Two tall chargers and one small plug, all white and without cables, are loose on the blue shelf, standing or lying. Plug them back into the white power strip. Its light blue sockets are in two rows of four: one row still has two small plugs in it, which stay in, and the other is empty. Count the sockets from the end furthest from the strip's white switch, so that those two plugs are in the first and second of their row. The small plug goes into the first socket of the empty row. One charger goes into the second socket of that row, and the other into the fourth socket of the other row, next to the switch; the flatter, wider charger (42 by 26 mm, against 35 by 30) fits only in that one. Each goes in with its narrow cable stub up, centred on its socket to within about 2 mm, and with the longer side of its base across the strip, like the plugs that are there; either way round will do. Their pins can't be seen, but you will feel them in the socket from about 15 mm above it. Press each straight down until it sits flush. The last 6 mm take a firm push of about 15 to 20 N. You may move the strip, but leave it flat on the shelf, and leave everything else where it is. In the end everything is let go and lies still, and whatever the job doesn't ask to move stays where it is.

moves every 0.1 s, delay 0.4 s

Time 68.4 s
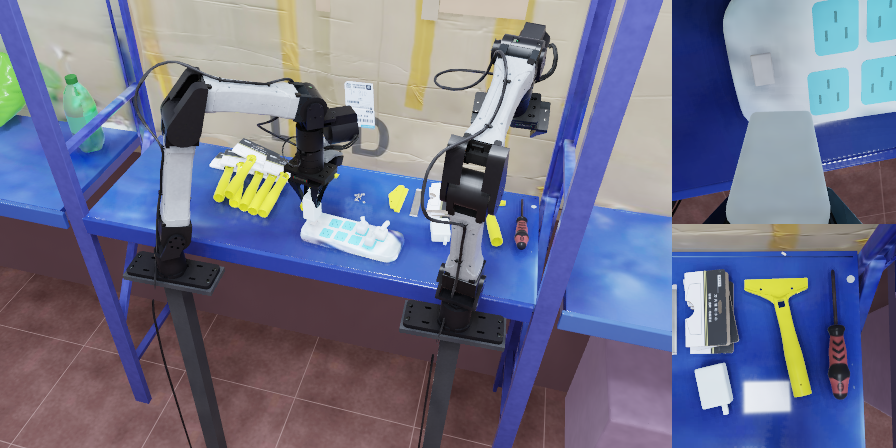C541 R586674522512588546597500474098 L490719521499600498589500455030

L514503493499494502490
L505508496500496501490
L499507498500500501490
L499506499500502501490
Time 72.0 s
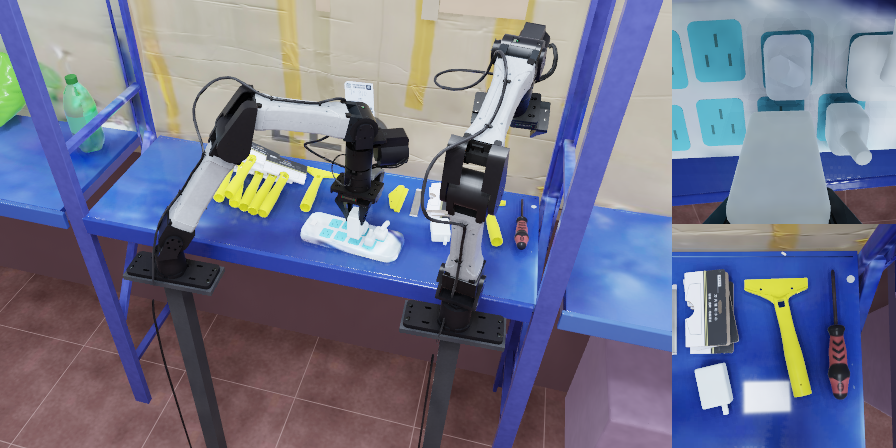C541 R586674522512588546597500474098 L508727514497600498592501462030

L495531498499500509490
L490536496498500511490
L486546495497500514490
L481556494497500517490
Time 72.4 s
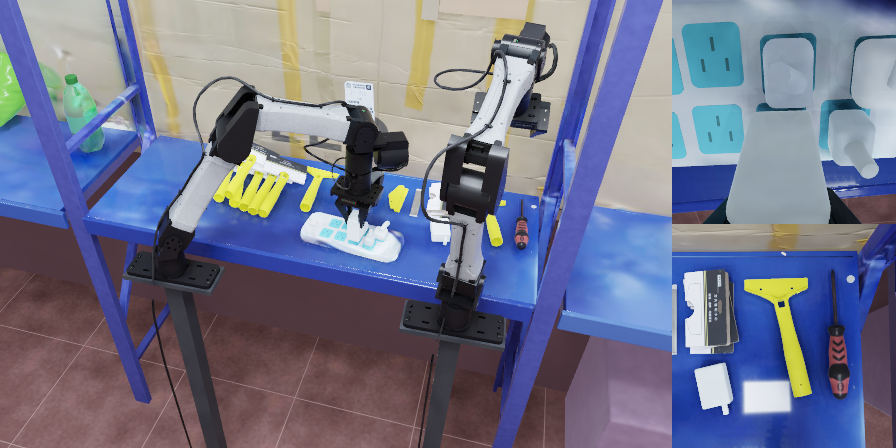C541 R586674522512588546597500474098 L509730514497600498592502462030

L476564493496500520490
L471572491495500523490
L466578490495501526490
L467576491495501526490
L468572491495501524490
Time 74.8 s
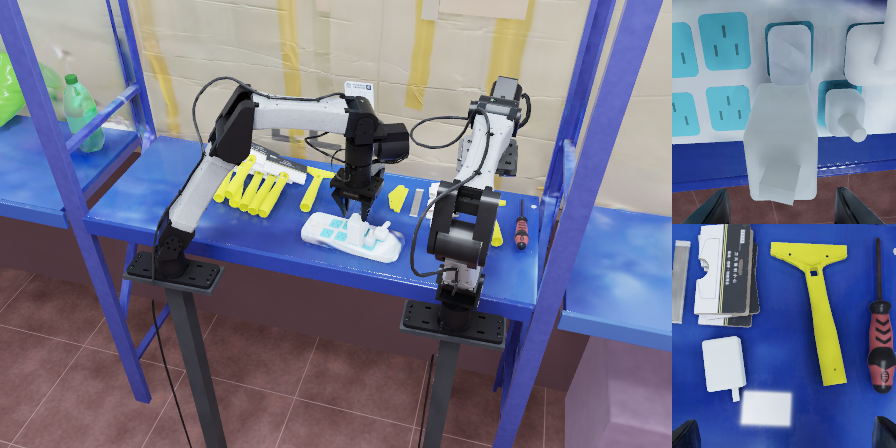C541 R572703513508583556599500486069 L503718516497600498592502461071

R484540512517499499500 L436481532506501496500
R488531513515500500500 L434485530505502497500
R492524512515501500500 L430487528505502498500
R497512513513502500500 L430489527505503499500
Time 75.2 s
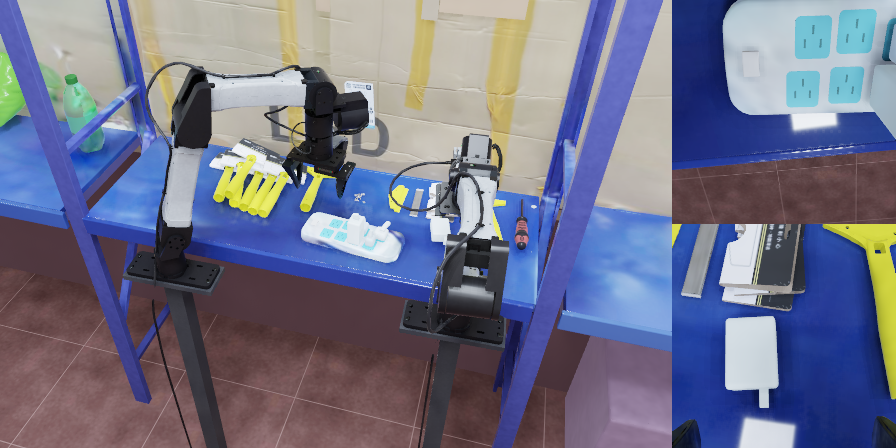C541 R564722512504575565600500494069 L483709524499600500593501464098

R499505512511503500500 L432490525504504499500
R501501510507503500500 L440493521504504500500
R501502507503503500500 L448496517503505500500
R502501505 L463497510502506500500
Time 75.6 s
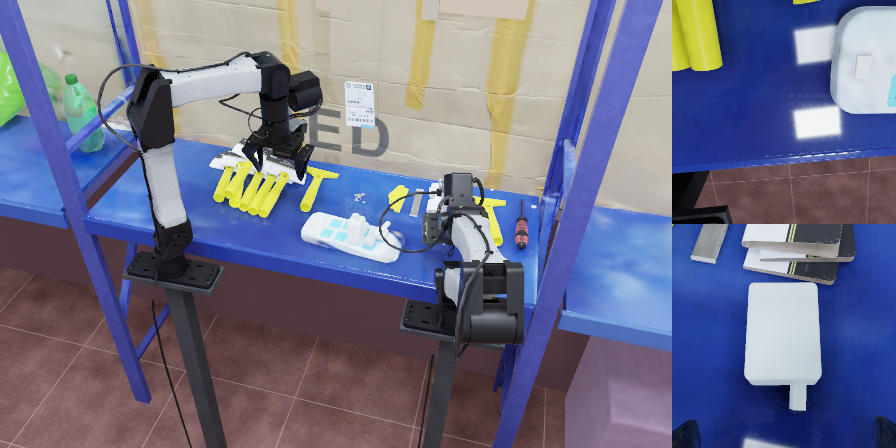C541 R559736512502570571600500497069 L461705534502600504594499466098

R502501504 L473498507502505500500
R502499504 L490502505501505500500
R501498504 L500507506500504500500
R501498503 L503506505
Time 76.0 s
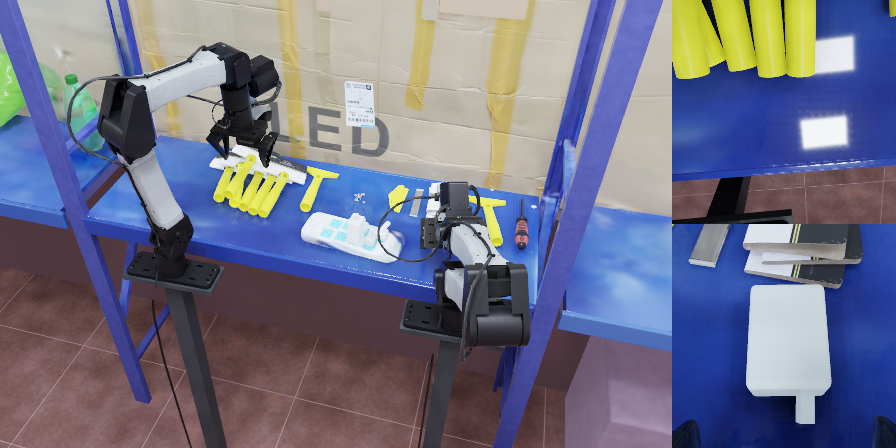C541 R559737513503569573600500496069 L444703541503600507594500466098

R501499503 L502506504
R501499503 L501504503
R501499503 L500503502
R501499502 L500502502
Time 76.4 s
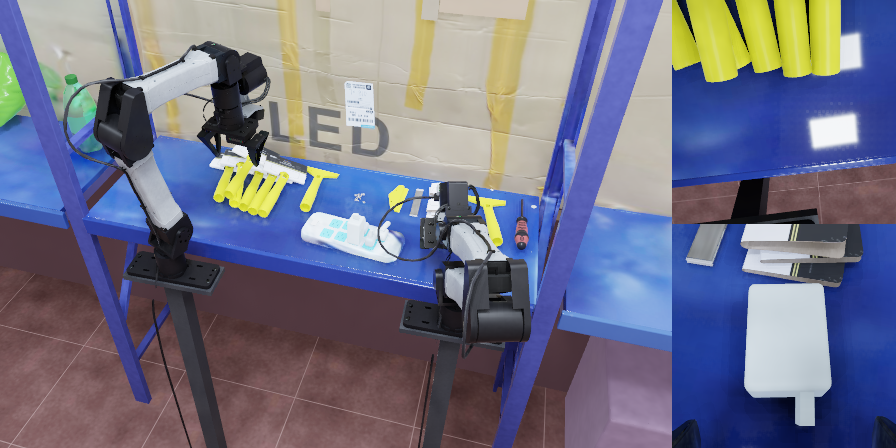C541 R559737514503569573600500496069 L442704542502600506592501461098

R501499502 L500502502
R501499502 L501502502
R501499502 L501502502
L500502502
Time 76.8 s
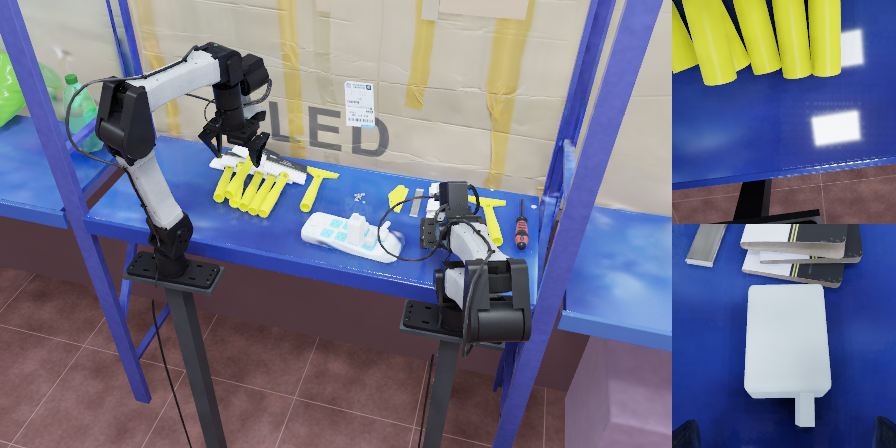C541 R559737514503568573600500495069 L442704542502600506592501461098

L500502502
L500502502
L500502502
L500502502
L500502502
L501501502
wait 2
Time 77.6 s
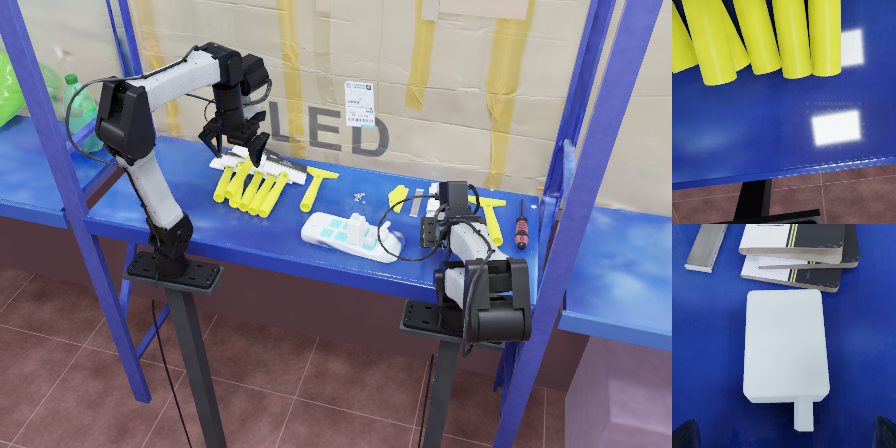C541 R559736514504568574600500495069 L442704542502600506592501461098

hold
hold
R501504504
R503506509
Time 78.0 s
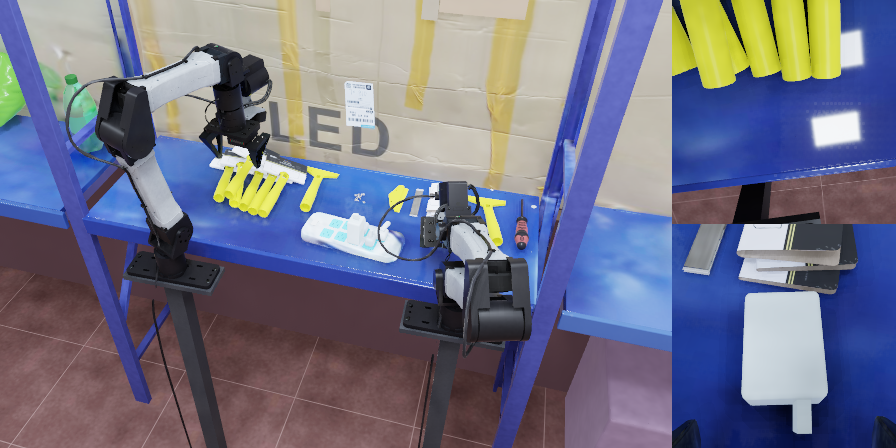C541 R559736514504567574600500494069 L442705542502600506592501461098

R503512516
R502513523
R500509526504499500500
R500503528507498500500
R500494526510498500500
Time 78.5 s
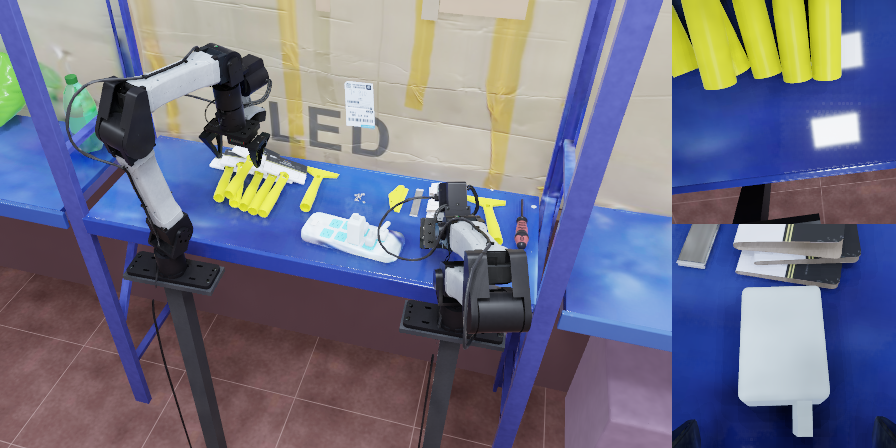C541 R560740515505570571600500493069 L442705543502600506592500461098

R500497518506498500500
R498497510504497499500
R496498506503497499500
R496498503502497499460
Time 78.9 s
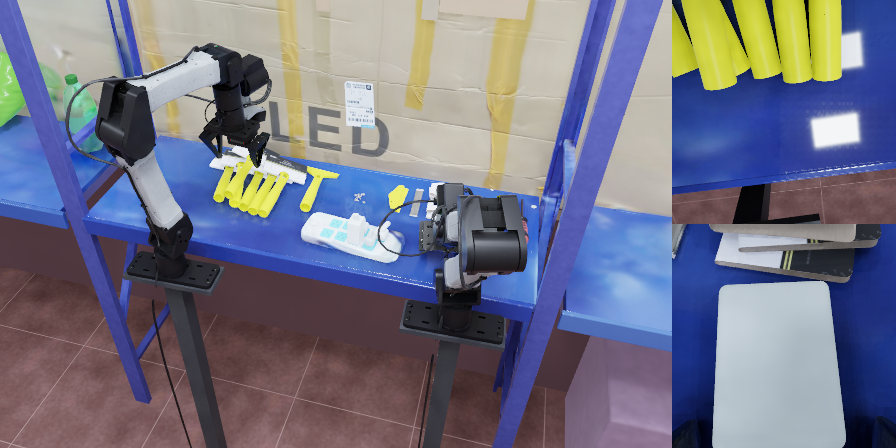C541 R560746521505571570600501492069 L442705543502600506592500461098

R498498501501497500460
R498498501501498500477
R498498501500498500486
R498498501500497499486
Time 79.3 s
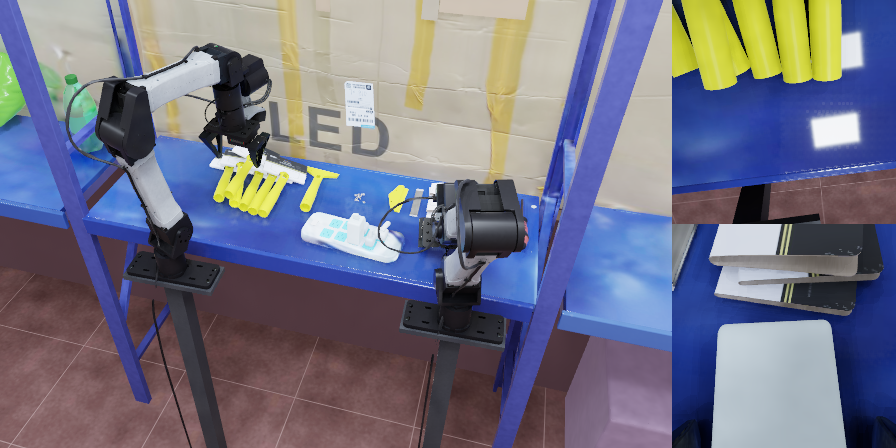C541 R560746523505569572600501493051 L442705543502600506592500461098

R498498501501498500486
R498483504500500500490
R497468508500502500490
R496469506489510501490
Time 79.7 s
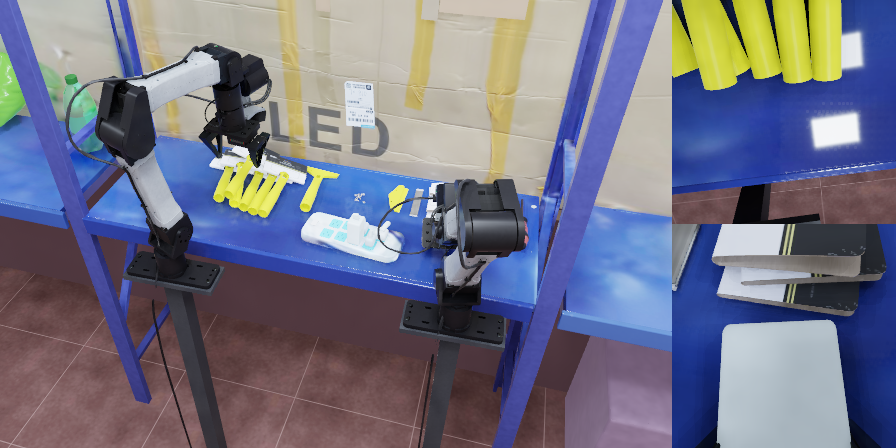C541 R560746523505569572600501493042 L442705543502600506592500461098

R496477503479519503490
R497490495467528506490
R501500485460536508490
R502501479457540512490
R500496476458542517490
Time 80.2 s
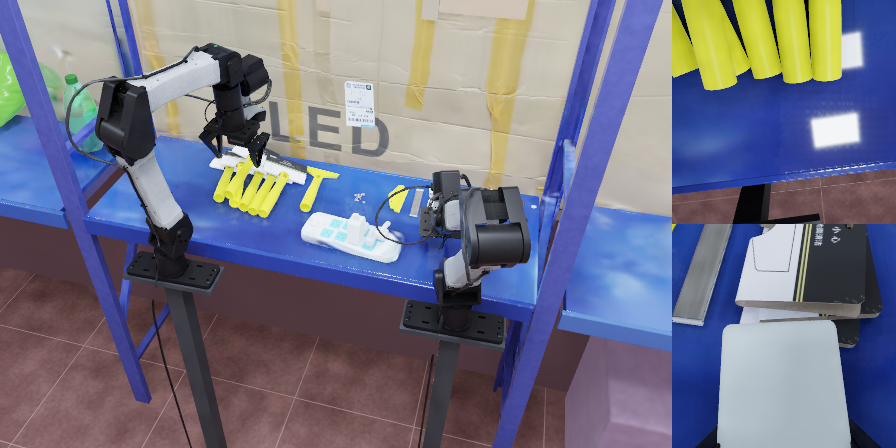C541 R557735528506571570599502489042 L442705543502600506592500461098

R497495474460542520490
R493496471460541524490
R490495470461540528490
R486492472463540531490
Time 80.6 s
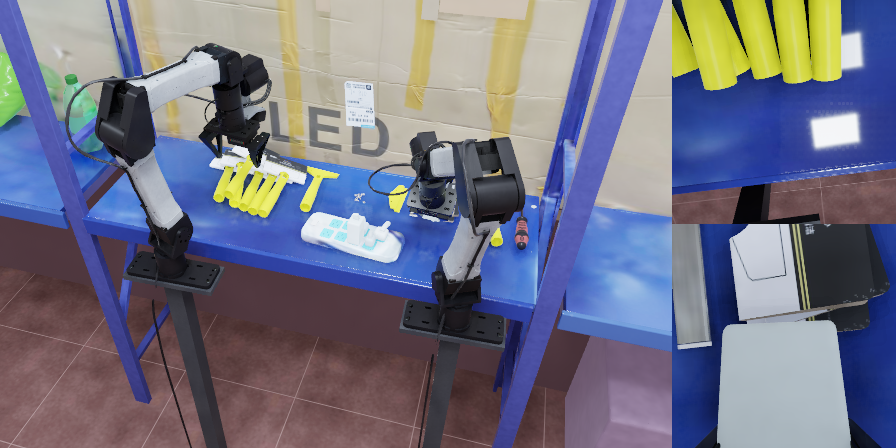C541 R555735530514593535590503457042 L442705543502600507592500461098

R482490475467539534490
R479488477470539536490
R477490479474537538490
R476493482478535538490
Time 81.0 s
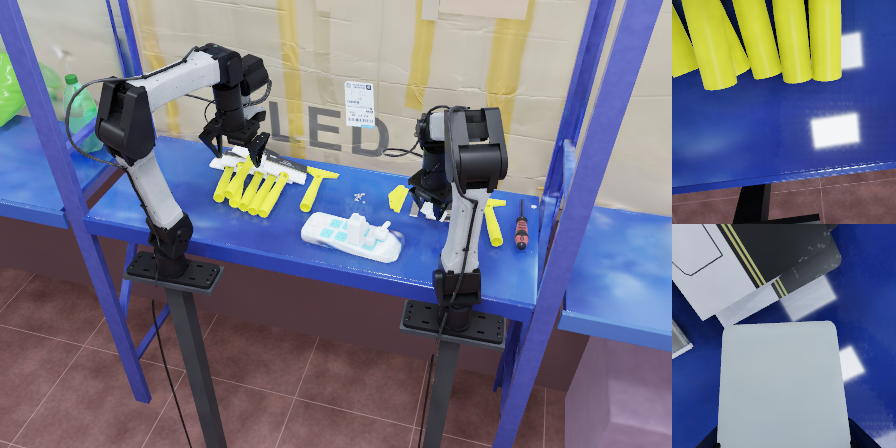C541 R554735529493600499561503421042 L442705543502600507592500461098

R476492487483531536490
R476492489486528534490
R478494492489523530490
R481496495492520526490
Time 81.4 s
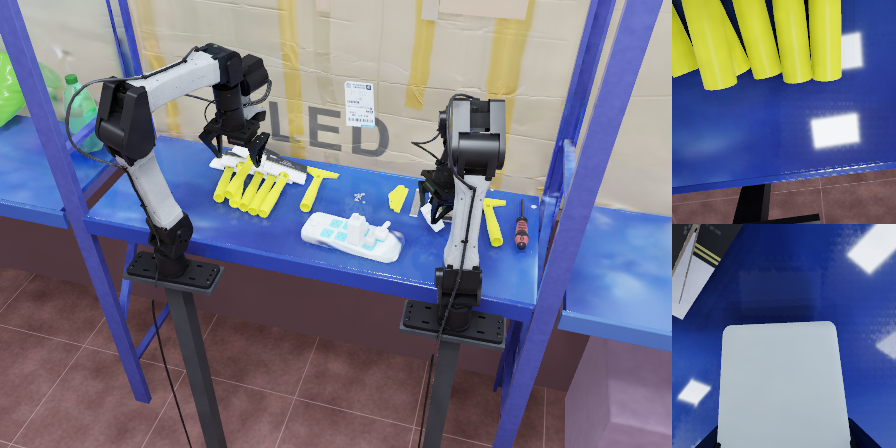C541 R552735527464592489531501405042 L442705543502600507592500461098

R485499497494514520490
R488501497495509514490
R491501496496504508490
R494503493495500504490
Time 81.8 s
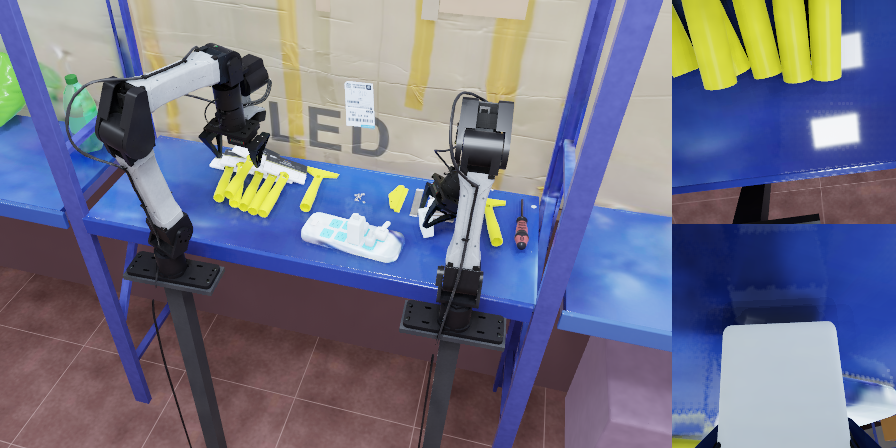C541 R548737525438578495505498400042 L442705543502600507592500461098

R496503492495499502490
R498503492495500502490
R498503492495500502490
R498502492495500502490
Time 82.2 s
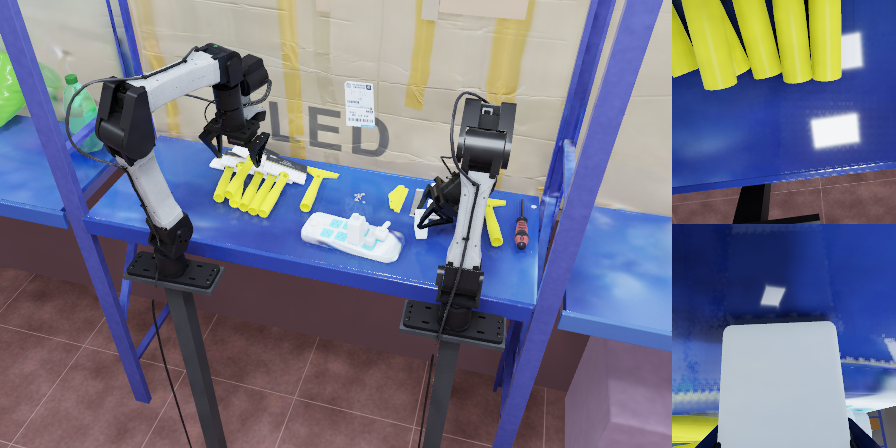C541 R546737526433574498500498400042 L442705543502600507592500461098

R498502492495500502521
R498502492495499502521
R498502491495499502517
R497500490494500502500
R497499489494500502500
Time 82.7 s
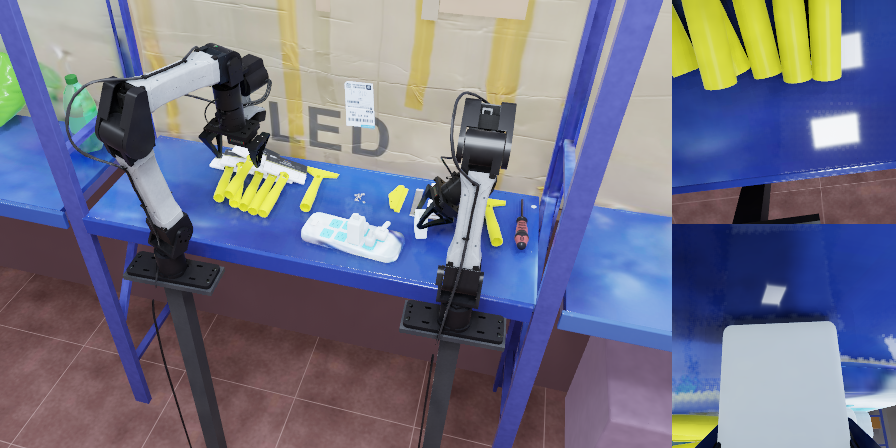C541 R546737526433574498500498400045 L442705543502600507592500461098

R497498488494500503500
R497482490497497502500
R497465493500495501500
R497463492499485497500
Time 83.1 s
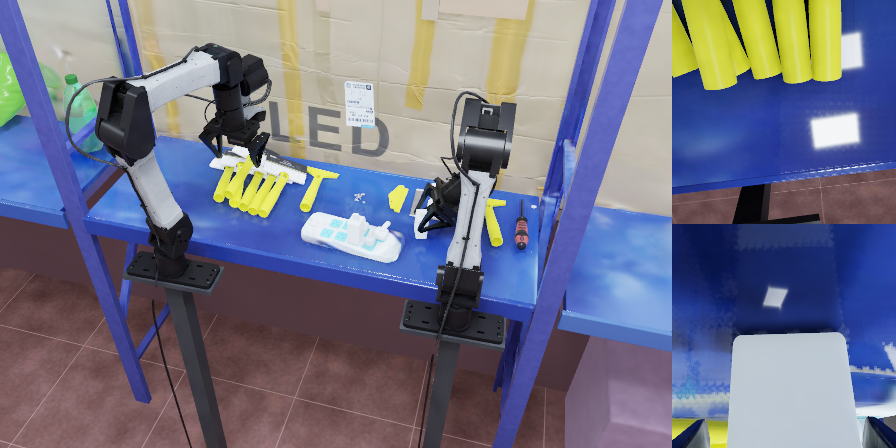C541 R547739526434575499500499400062 L442705543502600507592500461098

R497464491498475493500
R497470487498464488500
R498475480497457485500
R502475477500453482491
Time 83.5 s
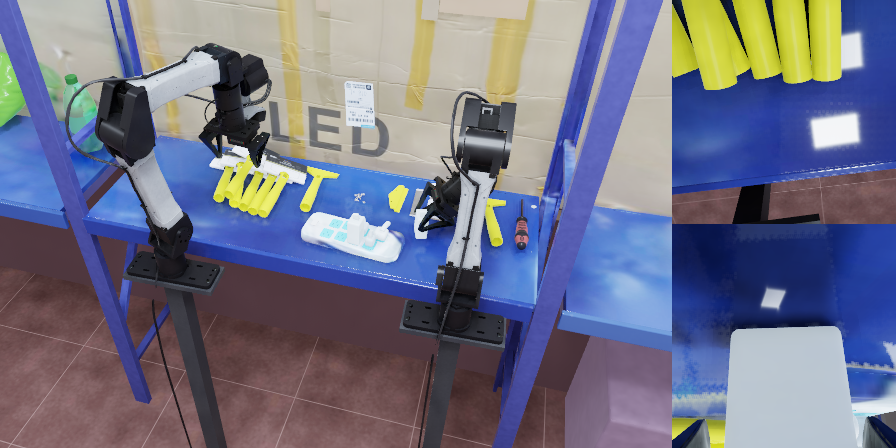C541 R547733528437577497507502400062 L442705543502600507592500461098

R505471476505451480491
R507474481510450480494
R509478487514449481500
R510482486515449483500
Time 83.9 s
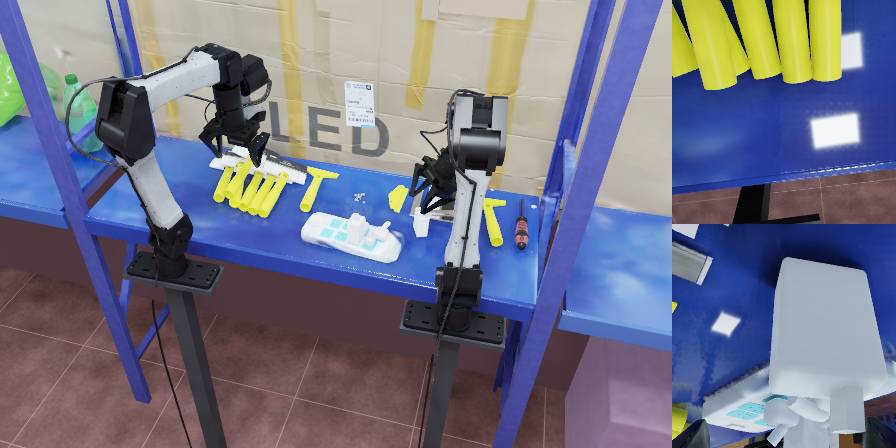C541 R545726530456588483546506411056 L442705543502600507592500461098

R512486485515448484500
R512490487516451487500
R511494489516454489500
R509498495514461492500
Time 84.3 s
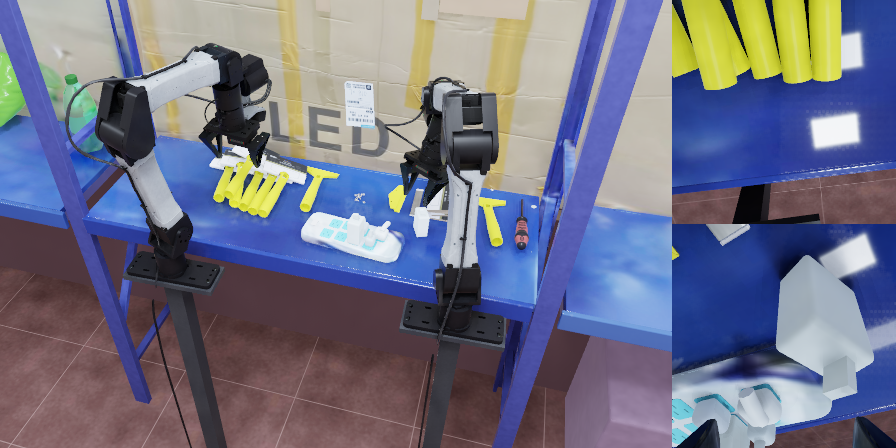C541 R544723529479596481579505439054 L442705543502600507592500461098

R507500499513466495500
R505504500509475497500
R504506499506482498500
R503508498501490498500
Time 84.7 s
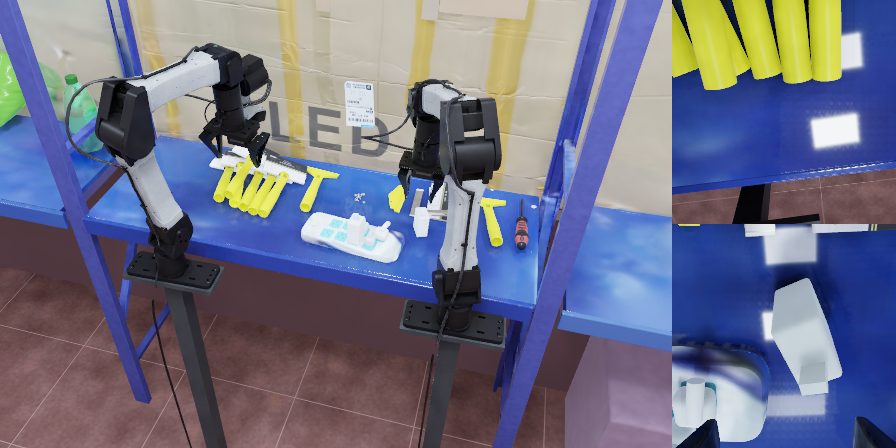C541 R546722527497600496599503483054 L442705543502600507592500461098

R502508496497495498500
R501505495496497499500
R501504492495498499500
R501503491495498499500
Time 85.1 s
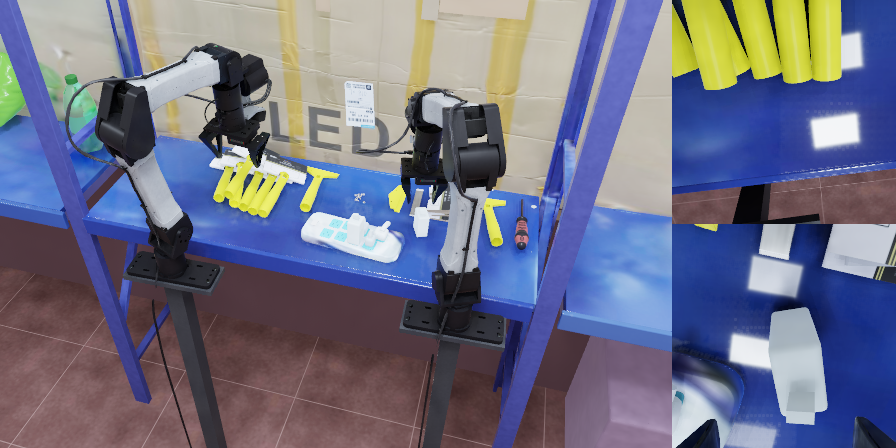C541 R547725528499600502600501498054 L442705543502600507592500461098

R502501490495498499500
R502501490495498499500
R502501490495498499500
R501501490495498499500
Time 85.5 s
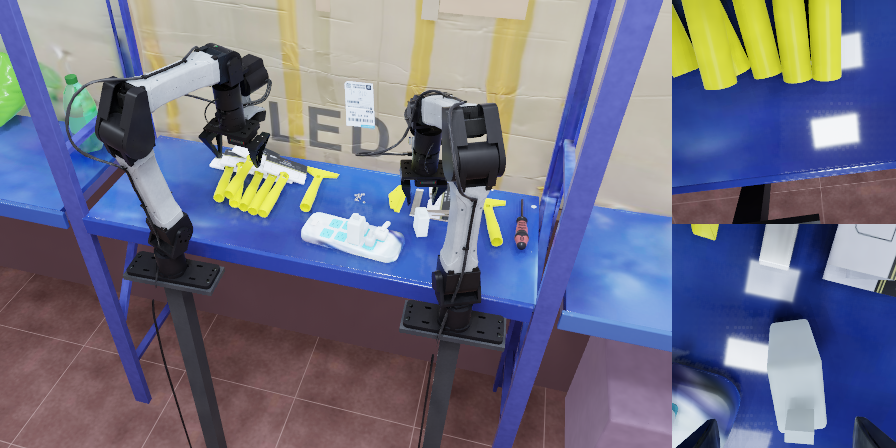C541 R547726529499600503600501498054 L442705543502600507592500461098

R501501489494498499500
R501501489494498499500
R502501490495498500500
R502501491495498500500
R502501491495498500500
R502501490495498499500
R505506490495494499500
R508510490495490499500
R509519490495488499500
R508525491495488499500
R507526492495491500500
R505524494496494500500
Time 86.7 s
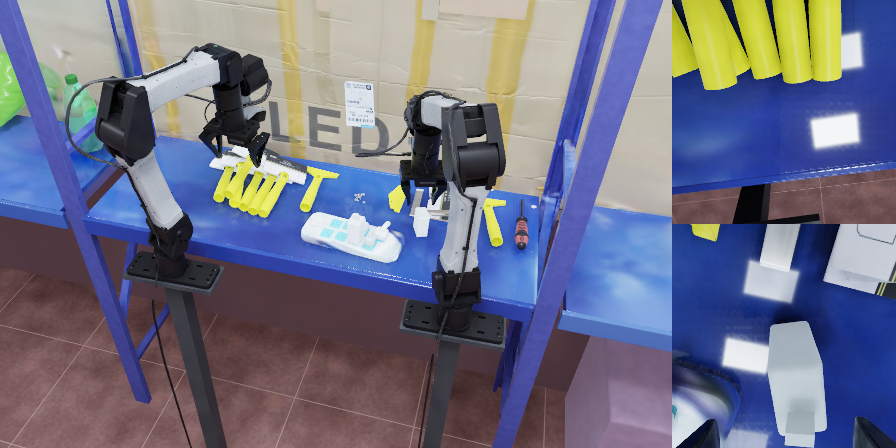C541 R547728529500600503600500503054 L442705543502600507592500461098

R504517495497496500500
R503511496497497500500
R501506495497498500500
R499504493496500500500
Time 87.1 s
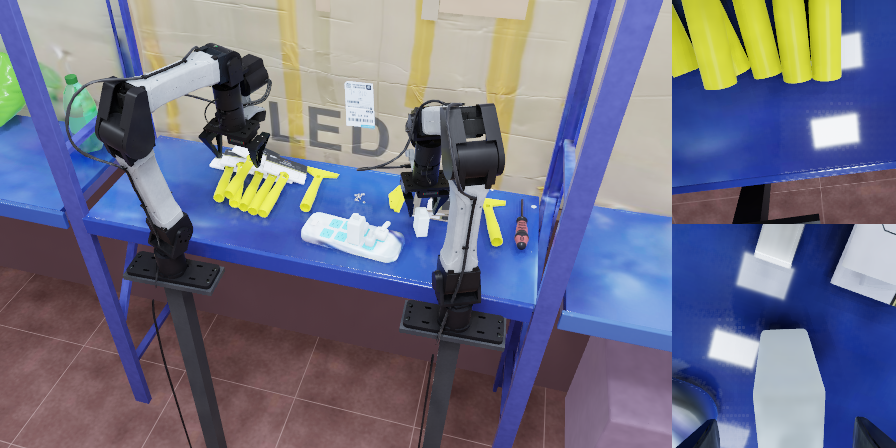C541 R549735528500600501600500510054 L442705543502600507592500461098

R500503491496500500460
R501502490495500500460
R502502489495500500476
R502502489494500500487
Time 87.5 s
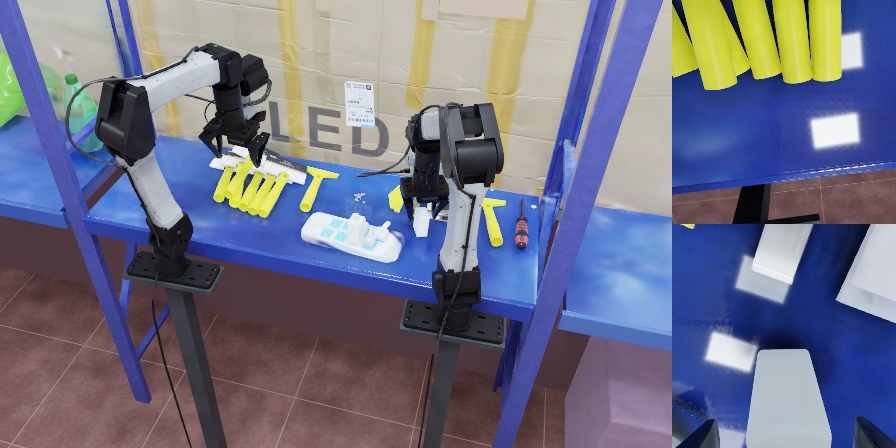C541 R549737529500600503599500511054 L442705543502600507592500461098

R501502489494500500487
R501502488494500500486
R501491493494500500490
R500480498495501500490
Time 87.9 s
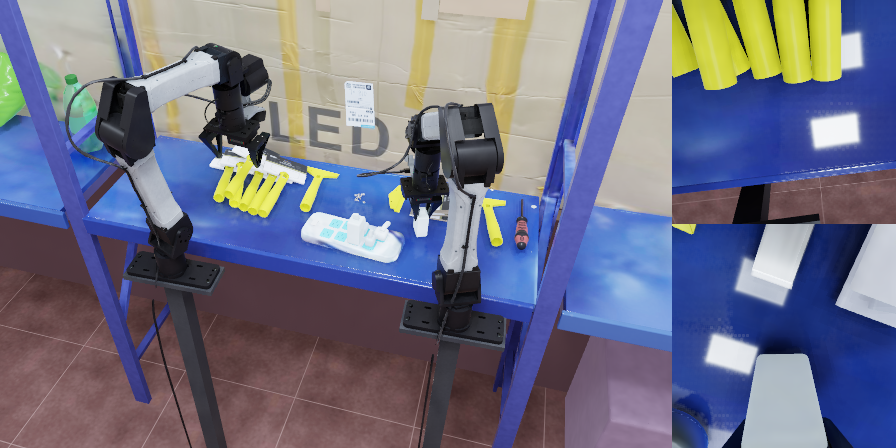C541 R549737529500600503599500510026 L442705543502600507592500461098

R487469507495504500490
R475462515496508500490
R455464513495514500490
R443470505493519500490
R437476495491524500490
R436480490491527499490
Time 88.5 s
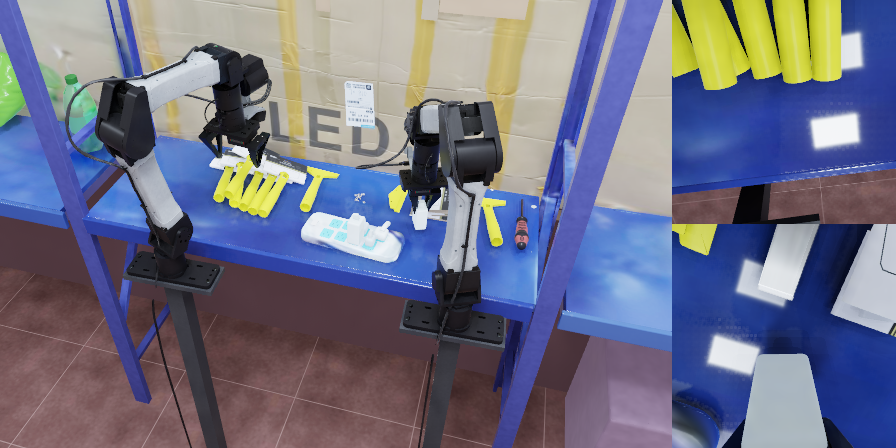C541 R545730535500600505600500508026 L442705543502600507592500461098

R441484485491529499490
R445487482492528499490
R455492477492526498490
R462496475493524498490
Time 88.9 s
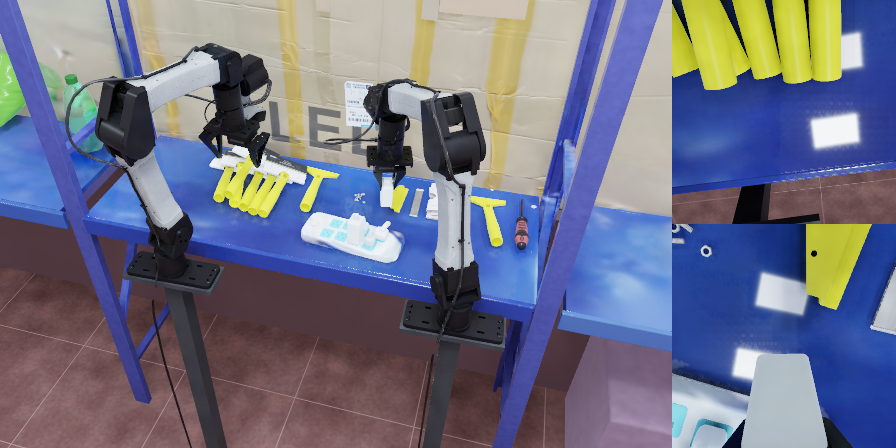C541 R522722540498600505600502494026 L442705543502600507592500461098

R476497472495519499490
R485496471497515500490
R496500478497510500490
R503501485498507500490
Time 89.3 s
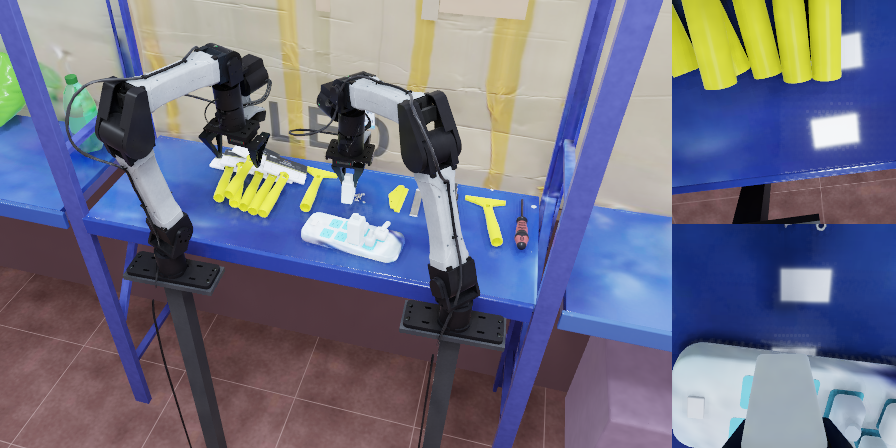C541 R501720536498600504596503471026 L442705543502600507592500461098

R505502492498504500490
R505505494496502498490
R505501495496501498490
R505500494496501498490
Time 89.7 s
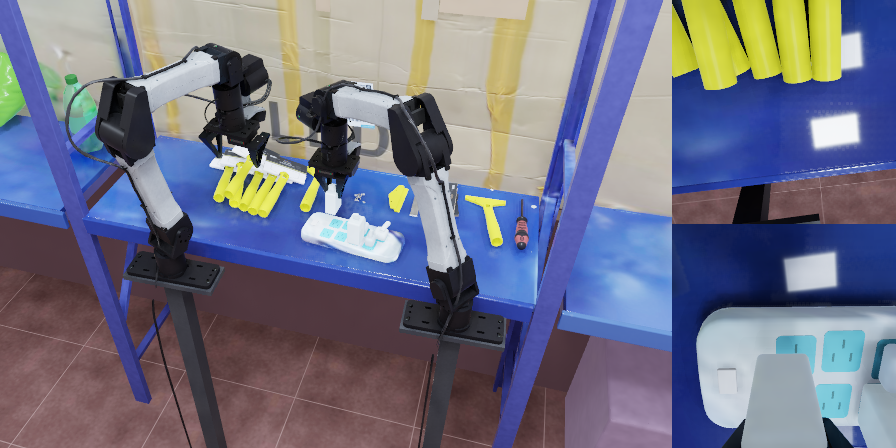C541 R497724531499600502593501463026 L442705543502600507592500461098

R506499493496501498490
R506499494496501498490
R506499493496501498490
R506500493496500498490
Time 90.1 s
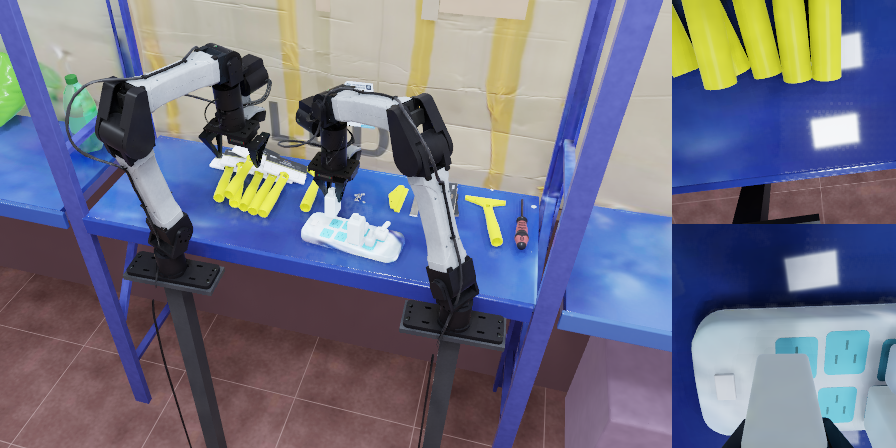C541 R497724531499600502592502462026 L442705543502600507592500461098

R506500493496500498490
R506500493496500498490
R507500493496500498490
R507500492496500498490
R507500492495500498490
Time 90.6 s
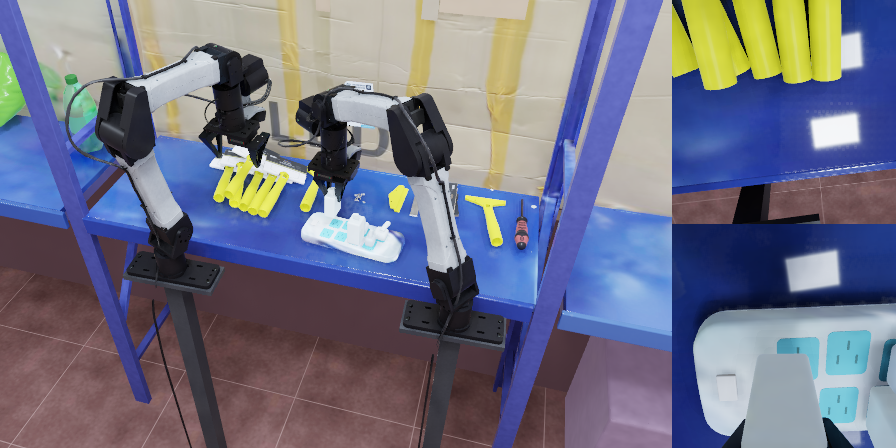C541 R497724532499600502592502461026 L442705543502600507592500461098

R507499492495500498490
R507499492495500498490
R506499491495500498490
R509499493496501497490
